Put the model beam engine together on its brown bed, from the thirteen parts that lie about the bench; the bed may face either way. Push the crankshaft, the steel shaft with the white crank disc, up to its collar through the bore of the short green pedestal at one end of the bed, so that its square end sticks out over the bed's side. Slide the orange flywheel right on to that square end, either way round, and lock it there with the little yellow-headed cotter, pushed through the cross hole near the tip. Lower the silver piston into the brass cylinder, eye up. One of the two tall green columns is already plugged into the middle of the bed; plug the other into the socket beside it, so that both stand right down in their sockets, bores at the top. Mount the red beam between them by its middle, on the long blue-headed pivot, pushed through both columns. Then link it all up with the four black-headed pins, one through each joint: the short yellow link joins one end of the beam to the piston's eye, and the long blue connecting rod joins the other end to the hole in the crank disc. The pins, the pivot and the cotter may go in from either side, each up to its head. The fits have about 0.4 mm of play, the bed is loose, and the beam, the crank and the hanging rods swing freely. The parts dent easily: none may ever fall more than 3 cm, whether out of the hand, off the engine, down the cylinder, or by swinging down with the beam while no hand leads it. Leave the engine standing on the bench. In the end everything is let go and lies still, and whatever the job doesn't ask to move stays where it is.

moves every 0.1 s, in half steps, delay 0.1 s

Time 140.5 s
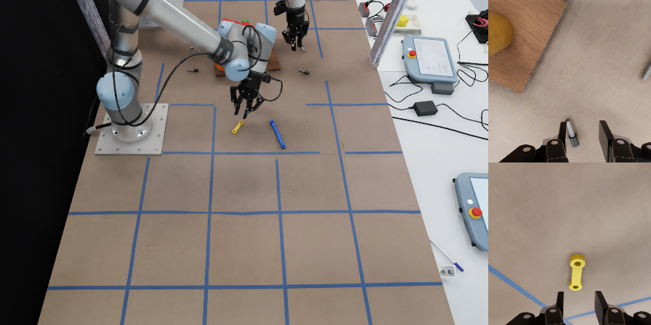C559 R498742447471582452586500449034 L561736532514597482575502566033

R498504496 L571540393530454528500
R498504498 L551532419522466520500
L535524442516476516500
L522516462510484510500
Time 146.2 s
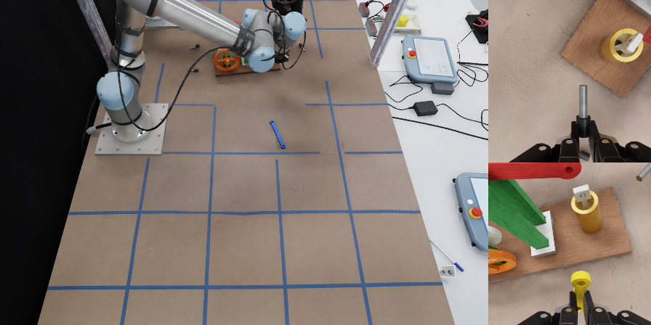C559 R526727508479585548597524500011 L549722543500600495426504567013

R576448669576486467490 L435426575492382506490
R564454655566488471490 L437428571492386506490
R547464628552492477490 L445436555494400506490
R533472604538494482490 L452444540494412506490
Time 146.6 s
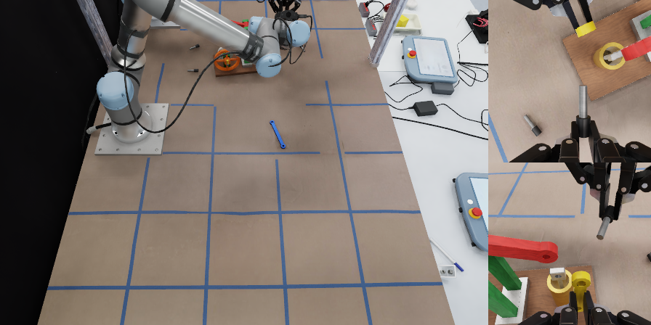C559 R536721529485567573599509512011 L542714552501600492403503523013

R521482574526496488490 L464456522496432504490
R511488552514498492490 L474466508498448504490
R506494532508498496490 L484476498498466502490
R502496518 L492484492498480502490
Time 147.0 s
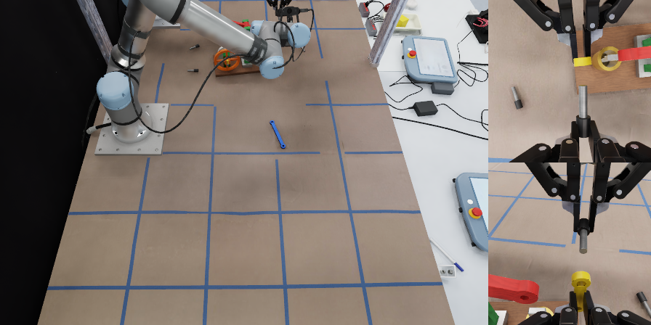C559 R539718539488558581599501514011 L537708556501600491400501492013

R502498510 L496490490498490500490
R500500504 L496492490
L498492494
L500492496
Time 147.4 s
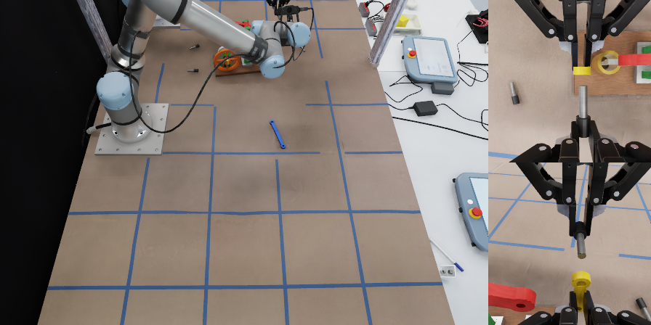C559 R539718540488557581599500515011 L536708555501600491401500486013

L500492496
L500492496
L500494496
L500494498
hold
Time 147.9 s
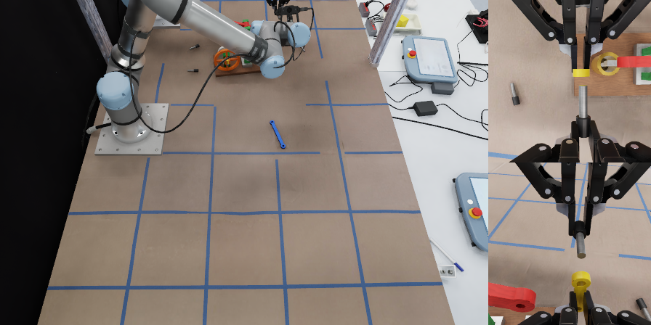C559 R539718541488557581599500515011 L536707555502600490401500486013

hold
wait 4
L500510500494500500490
L500518498488500498490
L502534496474502496490
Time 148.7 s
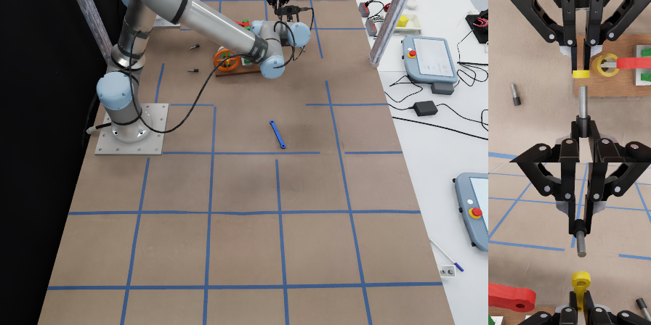C559 R539718541488557581599500515011 L536707554502599489401501486013

L502548494462502494490
L502548494460502494490
L502544494462502494490
L502530492474502496490
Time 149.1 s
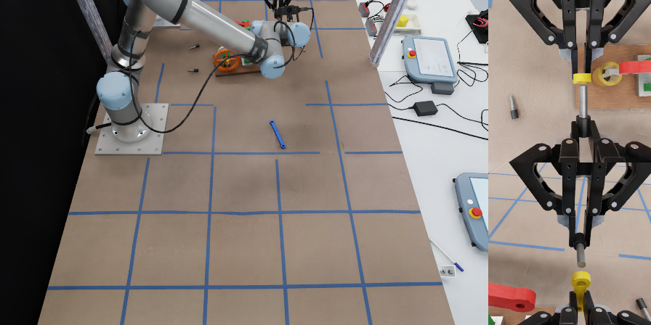C559 R539718541488557581599500515011 L537711553504597477401501486013

L500520490484500498490
L500512492492500498490
L500510494
L500510496
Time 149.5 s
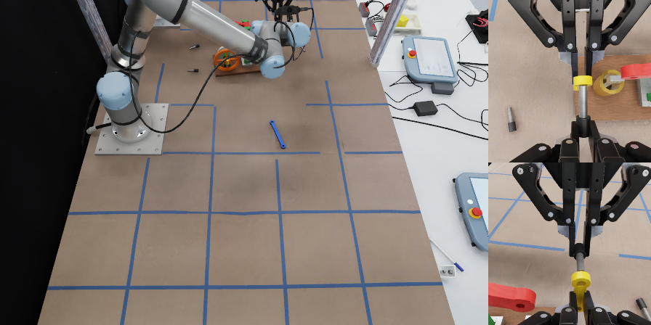C559 R539718541488557581599500515011 L537714552505595468401501487013

L500510496
L500510498
L498510498
L498504498510500502490
